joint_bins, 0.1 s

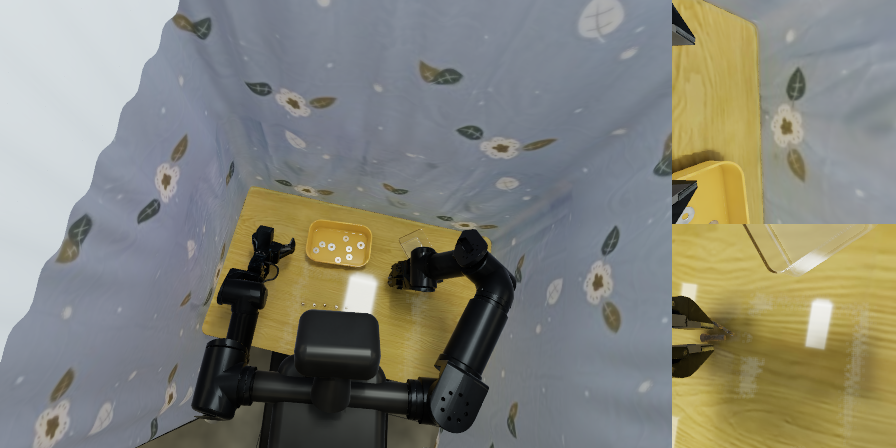R joints -92 -28 152 -97 119 -18 -9, 354 -201 37, -1 16 -99, -100 -3 0, 14. L joints 13 10 -1 -123 7 54 -6, 458 219 161, 80 -15 -58, -18 -98 1, 107. Camera 64 6 1420, 34 1 -94, 8 -100 2

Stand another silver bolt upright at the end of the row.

129 129 128 128 127 128 129 48 128 128 128 128 128 128 128 255
